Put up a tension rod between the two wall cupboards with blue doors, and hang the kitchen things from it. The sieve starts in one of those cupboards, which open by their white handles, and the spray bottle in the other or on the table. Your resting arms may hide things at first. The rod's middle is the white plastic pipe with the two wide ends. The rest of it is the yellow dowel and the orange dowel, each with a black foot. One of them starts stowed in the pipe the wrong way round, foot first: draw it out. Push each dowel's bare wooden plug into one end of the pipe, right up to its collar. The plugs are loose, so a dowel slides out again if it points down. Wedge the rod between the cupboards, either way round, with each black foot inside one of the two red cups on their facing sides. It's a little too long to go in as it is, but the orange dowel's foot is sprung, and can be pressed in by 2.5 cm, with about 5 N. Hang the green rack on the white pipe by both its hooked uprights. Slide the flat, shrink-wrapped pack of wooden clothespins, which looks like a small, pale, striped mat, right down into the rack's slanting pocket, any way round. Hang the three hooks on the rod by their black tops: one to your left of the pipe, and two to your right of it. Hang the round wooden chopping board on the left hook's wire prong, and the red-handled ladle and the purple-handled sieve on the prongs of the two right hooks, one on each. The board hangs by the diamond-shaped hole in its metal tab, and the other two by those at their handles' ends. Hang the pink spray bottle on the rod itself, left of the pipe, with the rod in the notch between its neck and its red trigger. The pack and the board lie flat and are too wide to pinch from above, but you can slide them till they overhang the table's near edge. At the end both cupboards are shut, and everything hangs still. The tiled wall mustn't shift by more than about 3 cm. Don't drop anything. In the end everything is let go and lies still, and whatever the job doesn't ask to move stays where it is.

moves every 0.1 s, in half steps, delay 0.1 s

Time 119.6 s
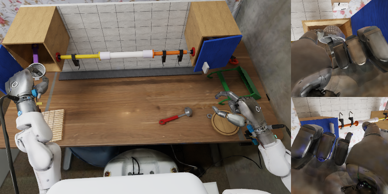C558 R570658338423539550476555420032e611639211 L401651364496572569419457540000e441673222

R449516481472500529500 L516574461527502521500
R449516483472500531500 L514576465527502521500
R447516487474500529500 L510572468527500519500
R446516491474500529500 L508570470527500519500
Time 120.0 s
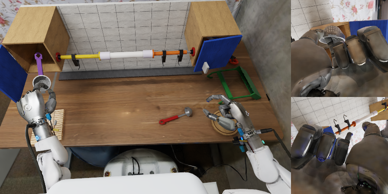C558 R561660335416530544466533412032e610637206 L403662356486552584428437527000e444668207

R446512493474500531500 L505564474527500519500
R444512495474500531500 L503558478527500521500
R444512497476498529500 L529530485521510517500
R444512497476498529500 L555506491513520515500
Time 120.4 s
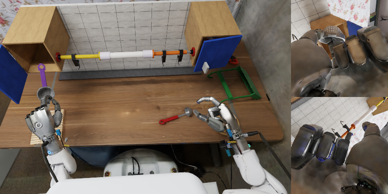C558 R550662335410517541460506409032e609636204 L406672350481530594439422512000e441668208

R454510500479500525500 L568480496506526508500
R458506500483500521500 L568474498496526504500
R464506502485500519500 L570466498494524502500
R474504503489498511500 L546476498498516502500
